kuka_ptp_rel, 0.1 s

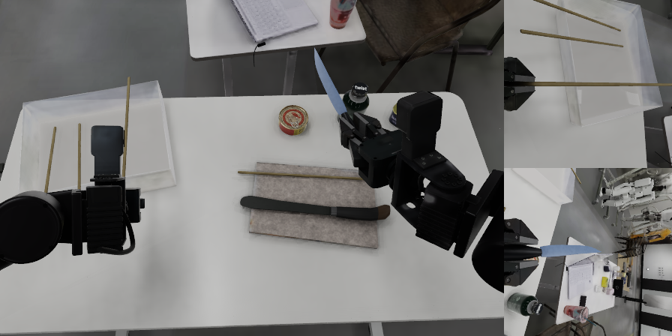R joints -11 -43 9 -132 -67 53 -27, 511 -176 330, 86 32 -39, 35 -94 0, 20. L joints -63 60 -83 -119 123 22 79, 450 231 190, 47 20 -86, 9 -98 -18, 6. Camera 145 -1 873, 47 -2 -88, -2 -100 0

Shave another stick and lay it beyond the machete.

R: GRIP(0.0)
L: PTP_REL {A1 -1.37, A2 -1.73, A3 -0.74, A4 0.18, A5 -0.47, A6 2.89, A7 1.79}
L: GRIP(0.0)
